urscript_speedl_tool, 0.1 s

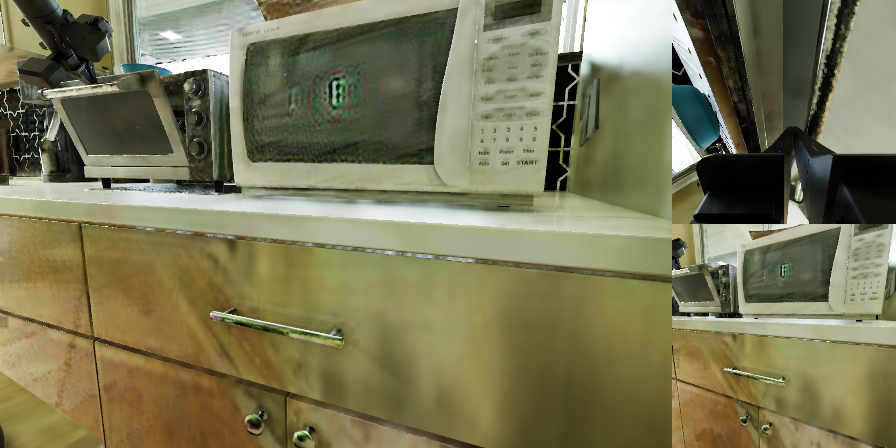R -494 -168 736, 0 64 77, -25 74 -62, 0. Camera 57, 0 16 99, 100 0 0

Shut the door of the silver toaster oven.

speedl(in_tool([0.004, -0.026, 0.009, 0.00, 0.00, 0.00]), a=5)
rq_move(255)
